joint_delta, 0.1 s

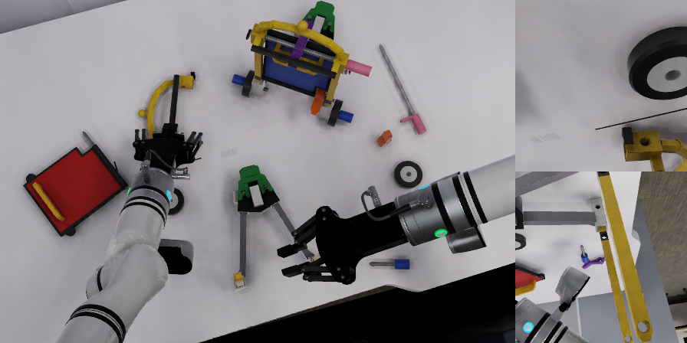R joints 11 101 -109 -78 106 69 92, 242 -15 230, -2 92 -40, -99 4 14, 19. L joints -43 -122 136 23 79 -10 42, 501 93 42, 72 -26 -64, 33 94 -2, 9. Camera 163 50 978, 25 -7 -97, -27 -96 0

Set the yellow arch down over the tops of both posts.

R530508516547541515555500 L511601636706058403839491
